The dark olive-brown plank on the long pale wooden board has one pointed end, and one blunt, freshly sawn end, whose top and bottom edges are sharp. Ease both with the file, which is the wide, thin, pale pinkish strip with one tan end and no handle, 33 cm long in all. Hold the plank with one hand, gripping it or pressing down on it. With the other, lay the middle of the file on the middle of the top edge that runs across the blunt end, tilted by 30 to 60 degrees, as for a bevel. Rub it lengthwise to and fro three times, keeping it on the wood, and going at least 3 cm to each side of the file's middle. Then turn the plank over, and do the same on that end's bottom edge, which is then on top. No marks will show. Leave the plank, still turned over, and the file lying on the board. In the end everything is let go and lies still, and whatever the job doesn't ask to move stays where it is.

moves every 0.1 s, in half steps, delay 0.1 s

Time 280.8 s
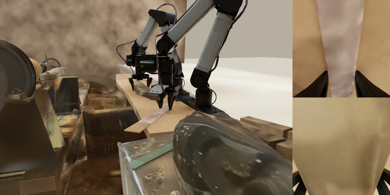C515 R489559533504600495599497515084 L524562435498600500414498551037

R501500498498500499460
R501500498498500499460
R501500498498500499460
hold
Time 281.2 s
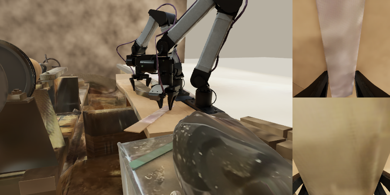C515 R489559533504600495599497515078 L524562435498600500414498551037

hold
R502484497 L503488499
R505468496495500497490 L506478499499500497490
R498446506 L504464500
R493424515 L502450501
R489420521498498499490 L493450503
R486424526 L492458502501498506490
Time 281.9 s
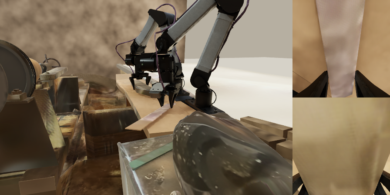C515 R489556533507599493599494515078 L525559435501600500414501551037

R486436526504498505490 L496468500
R488444523 L498472499
R491448518 L493472500
R491448518 L489472502501498506490
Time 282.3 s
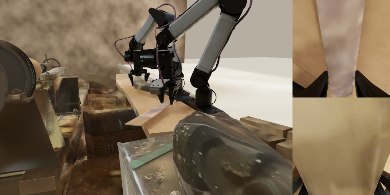C515 R487552536507600493599494515078 L525556435501600500414501552037

R490446520504498505490 L489474502503498507490
R488444523506498506490 L489474502503498507490
R487446520506498506490 L489476502503498507490
R489452517506498506490 L489478502501498506490
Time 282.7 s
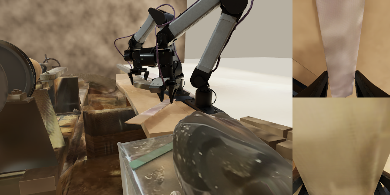C515 R486550538507599492599494515078 L525554435501600500414501552037

R491456513506498506490 L489480502501498506490
R495458511504498505490 L488482500501498506490
R495458511506498506490 L488482500501498506490
R492456512506498506490 L487482501501498506490
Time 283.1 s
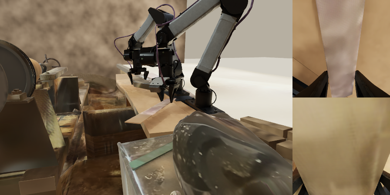C515 R486550538507599492599494515078 L525554435501600500414501551037

R492460512506498506490 L490484501501498506490
R494466510506498506490 L494490501
R497474505506498506490
R499482502504498505490
